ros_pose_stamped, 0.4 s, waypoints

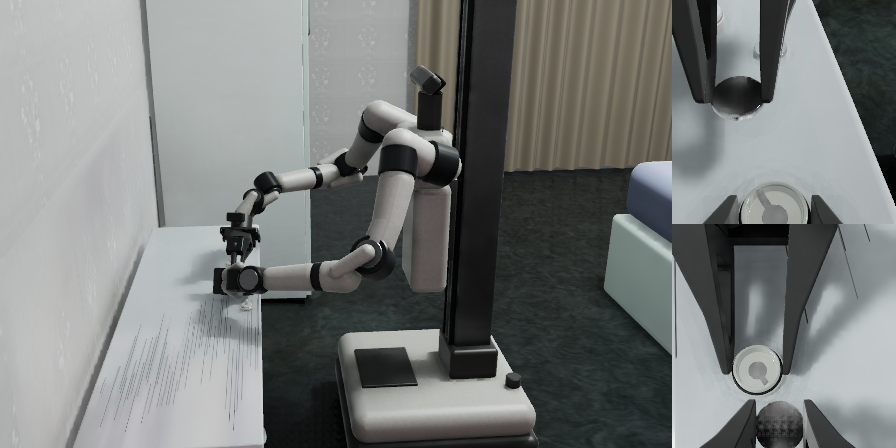R 517 -36 48, 10 74 -66, 99 -14 0, 18. L 511 9 11, -12 -89 -45, -99 14 -1, 28. Base. Camera 416 1811 826, -8 -94 -34, -100 9 0
right_pose: {position: {x: 0.5174, y: -0.0363, z: 0.0478}, orientation: {x: -0.687, y: -0.599, z: -0.308, w: 0.270}}
right_gripper: {position: 0.0184}
left_pose: {position: {x: 0.5107, y: 0.0093, z: 0.0115}, orientation: {x: 0.556, y: -0.644, z: 0.347, w: 0.395}}
left_gripper: {position: 0.0279}
base: {forward: 0.0000, left: 0.0000, turn_left: 0.000}

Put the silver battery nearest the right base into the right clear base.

right_pose: {position: {x: 0.4838, y: -0.0369, z: 0.0571}, orientation: {x: -0.687, y: -0.601, z: -0.309, w: 0.268}}
right_gripper: {position: 0.0154}
left_pose: {position: {x: 0.5106, y: 0.0096, z: 0.0115}, orientation: {x: 0.557, y: -0.643, z: 0.347, w: 0.395}}
left_gripper: {position: 0.0236}
base: {forward: -0.0001, left: 0.0000, turn_left: 0.000}
